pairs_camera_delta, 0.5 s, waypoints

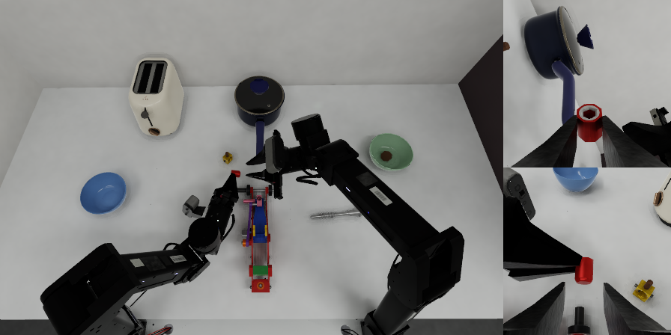R -3 5 718, -86 19 48, 2 -92 39, 29. L -50 28 737, 28 -85 45, 25 -38 -89, 17. Camera 805, -1 -44 -90

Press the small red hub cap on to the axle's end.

R: rotation rx=+0.1 ry=+0.0 rz=+0.0 grip=-1 | L: position x=-2 y=-3 z=-6 rotation rx=+1.1 ry=+0.4 rz=-1.5 grip=-17
